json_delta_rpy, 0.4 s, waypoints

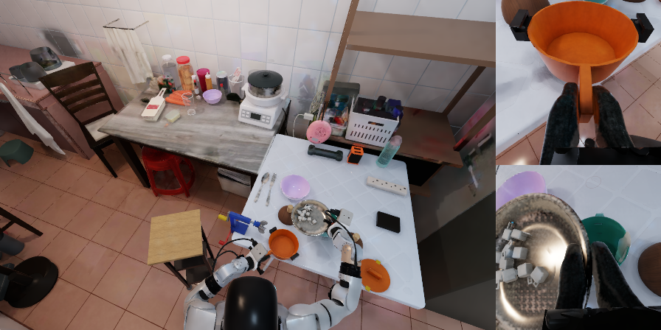R 386 -319 151, 80 -5 -60, -29 -91 -31, 8. L 266 -60 59, 48 -72 -51, -82 -57 3, 10. Camera -66 -7 1034, 65 4 -76, 4 -100 -2

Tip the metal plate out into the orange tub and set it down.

{"right": {"position": {"x": 1.1, "y": -4.6, "z": 6.5}, "rotation": {"roll": 0.2, "pitch": -1.1, "yaw": -0.8}, "grip": 0.00}, "left": {"position": {"x": 15.9, "y": -9.7, "z": -15.7}, "rotation": {"roll": -0.7, "pitch": -0.1, "yaw": -0.8}, "grip": 0.00}}
